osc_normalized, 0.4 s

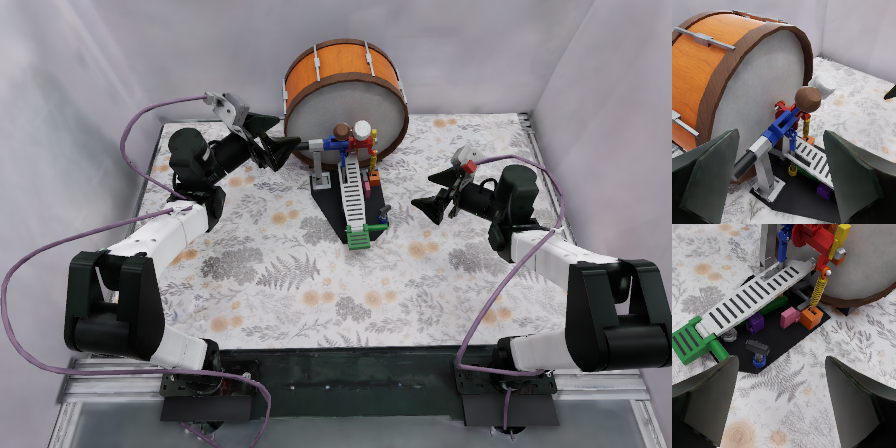R 365 -161 171, 59 79 -15, 81 -59 7, 70. L 424 139 301, 65 -75 13, -76 -65 1, 69. Camera -126 23 853, 51 2 -86, 0 -100 -2

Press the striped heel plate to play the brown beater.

[0.030, -0.072, 0.022, 0.170, -0.018, -0.028, -0.57, 0.000, 0.000, 0.000, 0.000, 0.000, 0.000, -0.58]
